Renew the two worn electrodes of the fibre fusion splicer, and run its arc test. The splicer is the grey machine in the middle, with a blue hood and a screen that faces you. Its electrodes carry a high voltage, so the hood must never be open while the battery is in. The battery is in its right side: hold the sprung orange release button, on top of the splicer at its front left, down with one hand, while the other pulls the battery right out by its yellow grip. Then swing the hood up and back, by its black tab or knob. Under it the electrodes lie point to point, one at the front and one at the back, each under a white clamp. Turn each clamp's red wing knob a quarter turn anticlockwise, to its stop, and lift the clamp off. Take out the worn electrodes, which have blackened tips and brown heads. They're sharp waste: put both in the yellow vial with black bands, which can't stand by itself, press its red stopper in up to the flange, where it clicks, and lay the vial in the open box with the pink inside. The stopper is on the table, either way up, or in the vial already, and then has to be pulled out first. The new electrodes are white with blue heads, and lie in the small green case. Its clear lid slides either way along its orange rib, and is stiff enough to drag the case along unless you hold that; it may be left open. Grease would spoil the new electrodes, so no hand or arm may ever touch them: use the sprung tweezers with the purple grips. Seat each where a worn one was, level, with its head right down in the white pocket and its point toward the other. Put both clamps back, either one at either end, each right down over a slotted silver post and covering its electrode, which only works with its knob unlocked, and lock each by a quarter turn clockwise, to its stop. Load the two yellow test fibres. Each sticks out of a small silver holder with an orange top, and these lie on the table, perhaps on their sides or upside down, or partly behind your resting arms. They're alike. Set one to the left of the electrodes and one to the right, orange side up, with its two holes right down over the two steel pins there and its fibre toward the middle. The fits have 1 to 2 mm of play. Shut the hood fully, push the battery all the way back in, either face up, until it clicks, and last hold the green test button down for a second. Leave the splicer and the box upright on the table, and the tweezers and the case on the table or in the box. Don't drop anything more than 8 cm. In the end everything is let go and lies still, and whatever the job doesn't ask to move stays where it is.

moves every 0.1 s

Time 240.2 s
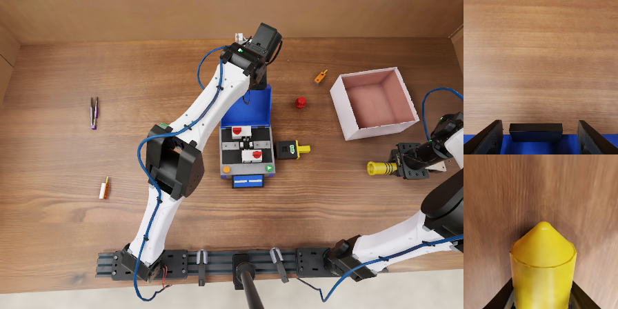C572 R623693300497600499499499400034 L510665361500588548600500501054

R508465510506500496490 L509461493505501497500
R508458509506500495490 L508454492506501496500
R515449501506510495490 L507449485504512496500
R523445493505520495490 L504444475501522497500
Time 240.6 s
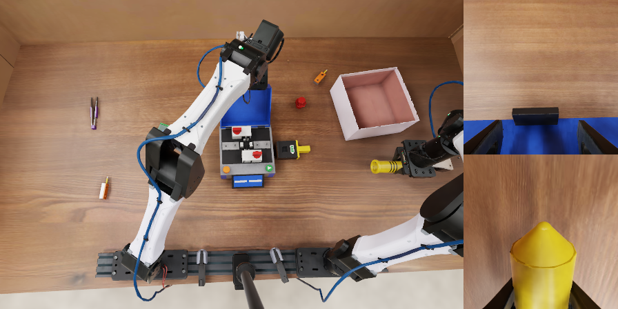C572 R623685299496600498496498400034 L511660358501589546600500497054

R532461479505534496490 L501452466498537498500
R541479468504545496490 L498469460495547499500
R540495461503551498490 L496490458493554502500
R535503460502552500490 L495501460492557504500
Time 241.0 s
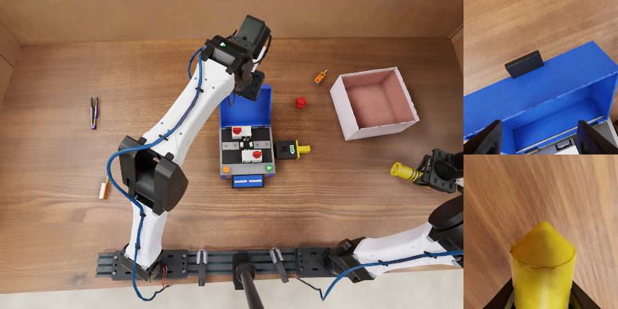C572 R634682288497600500454499411034 L508655347516593533590500456054

R523515471502543501490 L496504458493560505477
R513525483502533501490 L498500456495561505477
R503527492501520502490 L497497457498561505489
R497525495500512503490 L496495459500561505500
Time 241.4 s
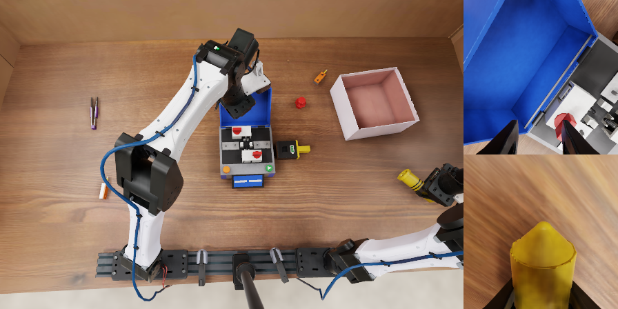C572 R639689282498600501429499430034 L504662334519598508552497414032

R498515498501506502490 L496502466502556504500
R500510499501504502490 L498510473504550503500
R500506499502503501490 L501504482504535501500
R500505499 L503493491505521498500
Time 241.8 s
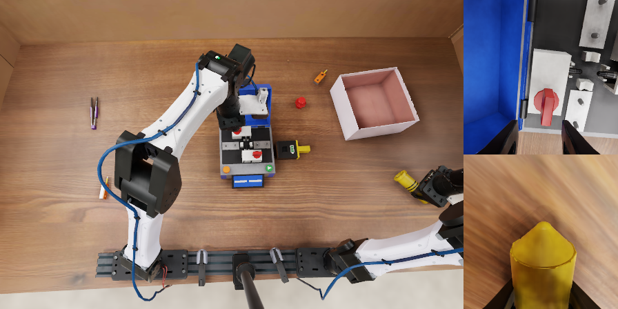C572 R638693282498600501427499432034 L501669328514599498511496401032

R499503499 L506485496505511497500
R499502498 L506485496504506497500
R499502497 L506484496504504497500
R500502497 L506484496504503497500
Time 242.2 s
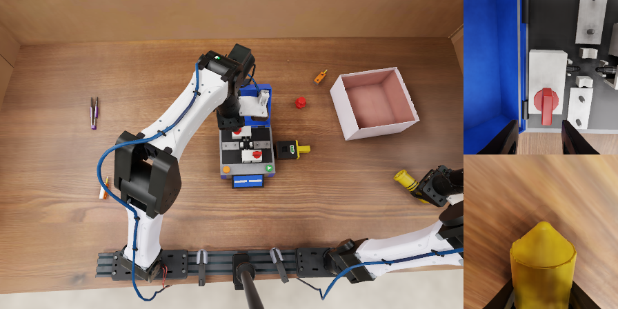C572 R638693283498600502427499432034 L501668328515599499505498400032

R500502496 L505486496503502497500
R500502497 L504491497502502498500
R500502497 L503497498
R500502496 L502501499
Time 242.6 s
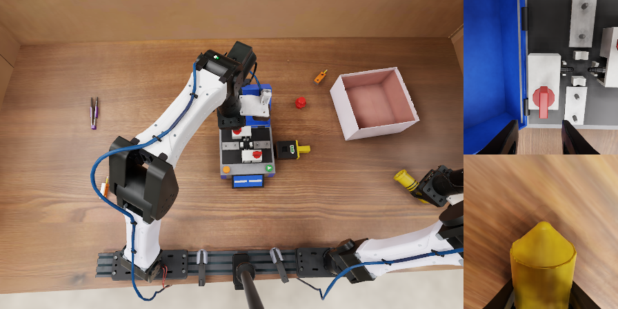C572 R638693283498600502427499432034 L502665327517599501503501400032

R500502497 L501502499
R499502497 L500502500
R499502496
R499502496
R499502496
R499502496
R499502496
R499502497
R499502496
R500502496
R499502496
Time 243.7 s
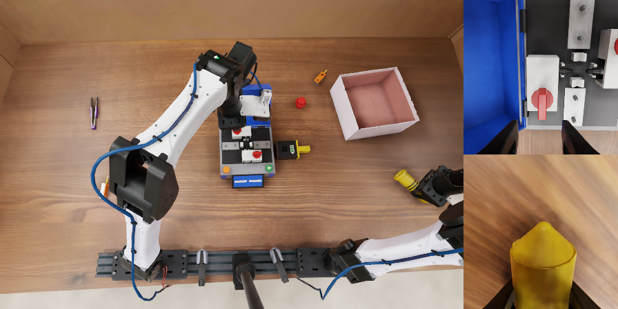C572 R638693283498600502426500432034 L502665327517599501503501400032

R499502497500501501536 L502510500
R499502497500501501536 L503519499
R504496499501501499521 L502523497499500500500
R508490502502501497500 L501521495
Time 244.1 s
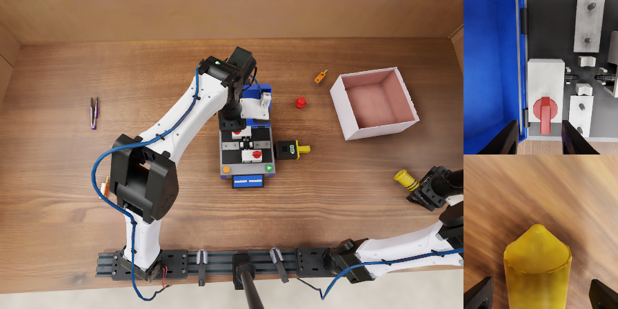C572 R638694282497600502426499433069 L503670327518598502503501400032

R510486505503500496500 L502515496498501500500
R512481507504500495500 L502511497
R512477507504500495500 L502509498
R512473507504500495500 L501509497
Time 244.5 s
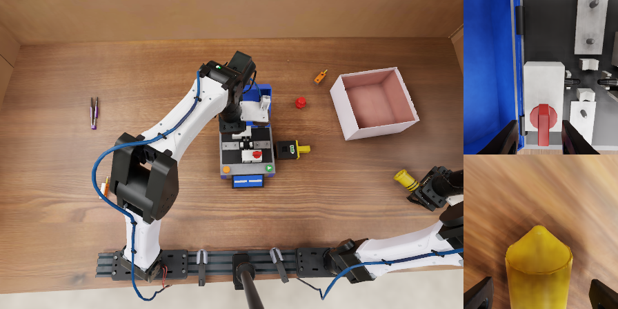C572 R638693282497600502426499433069 L503672327518598501503501400032

R512465507504500495500 L501507497
R510458506504500495500 L501506498
R511444507505500494500 L501505498
R511433507505500493500 L501506498
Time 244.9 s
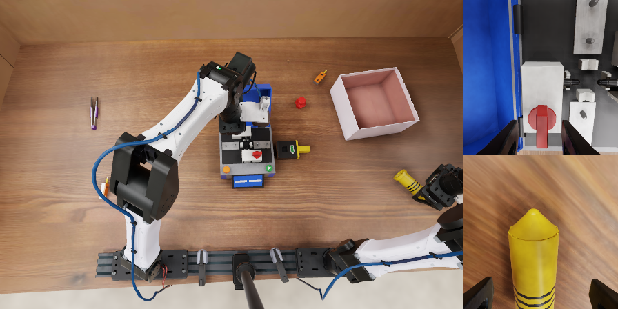C572 R638685282495600500426497433069 L503673327518598501503501400032

R499425518503486490500 L501505498
R486423528501473487500 L501504499
R467439542499456483500 L501503499
R455456551498445480500 L501503499
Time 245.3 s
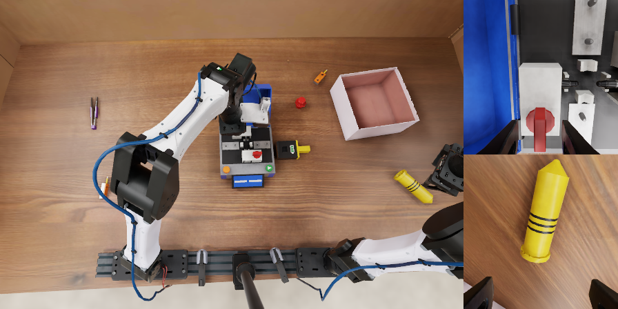C572 R630667292504600500448502415069 L503673327518598500502500400032

R447471551497440479500 L500502500
R443481546496440479500
R443486544499440478491
R443487544501440477491
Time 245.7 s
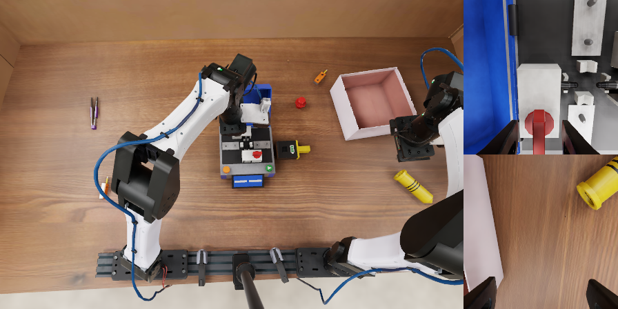C572 R609664311521597508511505401063 L503674326518598500502500400032

R443487544504439478495
R443488545506439478500
R442490545509439480500
R440492545510438481500
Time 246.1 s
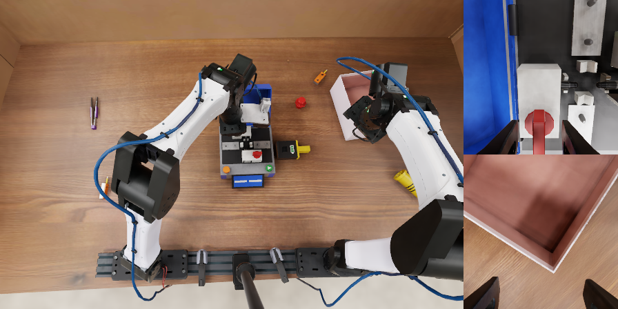C572 R589665330526590535569507428060 L503674326518598500502500400032

R439496543512438483500
R436500543513437486500
R438515538513437489500
R440531534513437492500
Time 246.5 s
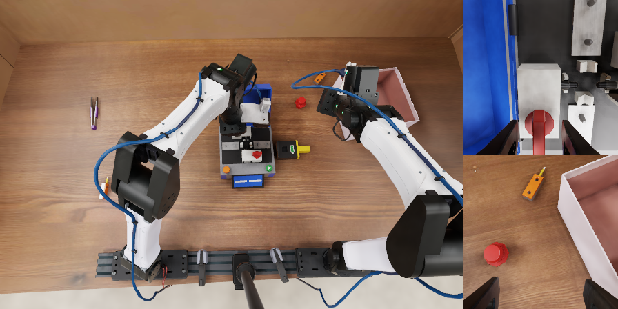C572 R571666348508576565598505481060 L503674326518598500502500400032

R453548517507445494500
R464551504505452496500
R475535503503467498500
R483521506502479499500
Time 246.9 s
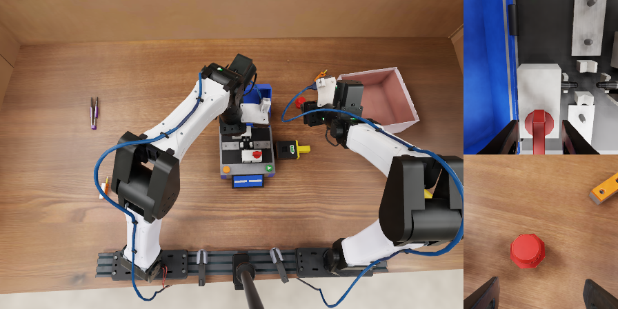C572 R561682351484573566597501522060 L503674326518598500502500400032

R488506506502488500500
R492497506503493500500
R494492506504495500500
R495492506503496500500
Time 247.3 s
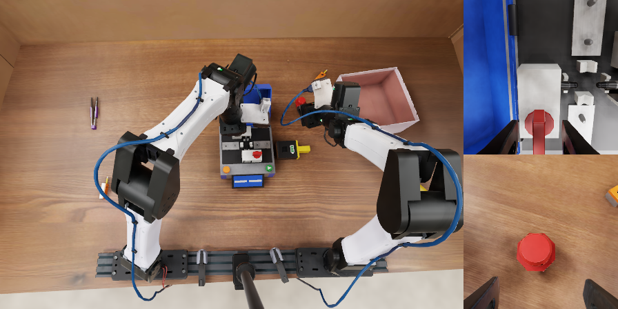C572 R560684352481573565596501527060 L503674326518598500502500400032

R495493504502496500500
R495494504502496500500
R496494504502497500500
R497494504
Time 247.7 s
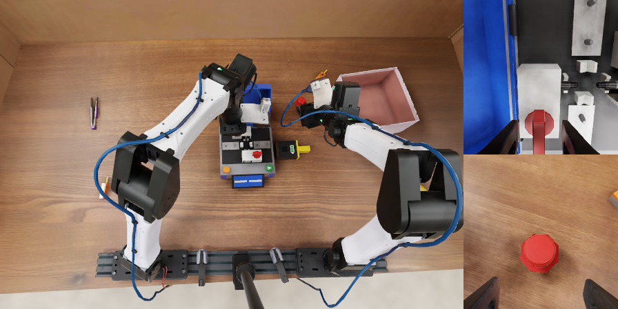C572 R559684352479573565595501530060 L503674326518598500502500400032

R499494505
R500494505
R500496503
hold
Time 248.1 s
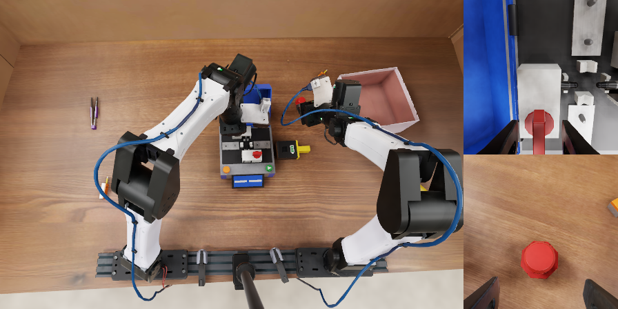C572 R559683353478572566595500531060 L503674326518598500502500400032

hold
hold
R497507507500501501500 L500500500500500499468
R494515514500502501500 L500500500500500499468
R494520516500503501500 L501500500500486499491
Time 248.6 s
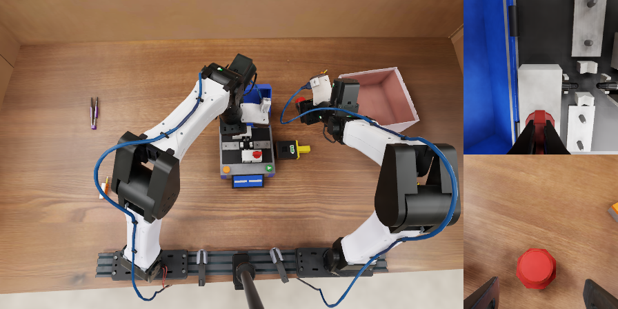C572 R559685355478571566595501530060 L503674326518598500503500400007

R494521513499504501500 L501500499499473499494
R495514510500505500500 L499499499499453499494
R497509509501505500500 L499499500498438500494
R498506507501504500500 L499500500498429500494
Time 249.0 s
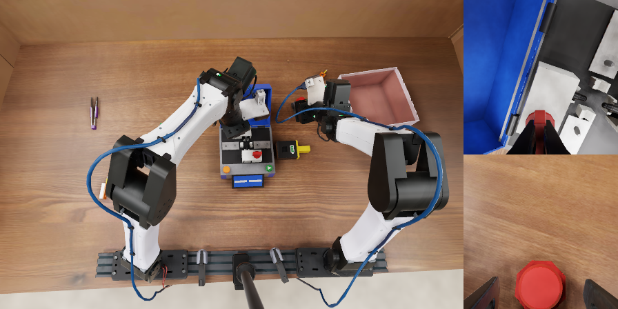C572 R557690358479572566596502529060 L503674326518598507543499410007

R499506506500503500500 L499500499498424500494
R499504504 L499500499498423500494
R499502503 L499499499498424500494
R499501502 L499499499499431499494
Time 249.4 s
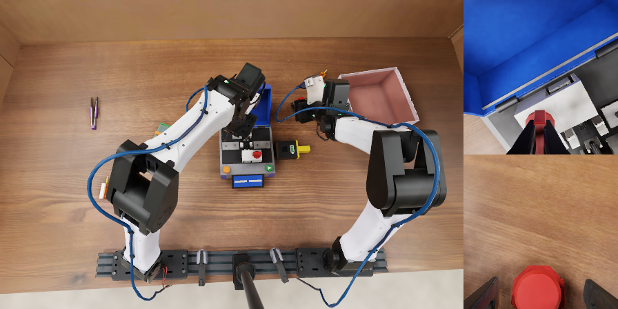C572 R557691359479572566596502528060 L504674326508599515591499460007

R499501502 L499499499499438499494
R499502502 L500499499499457499494
R499502502 L501499500500474500494
L501499500501486501494
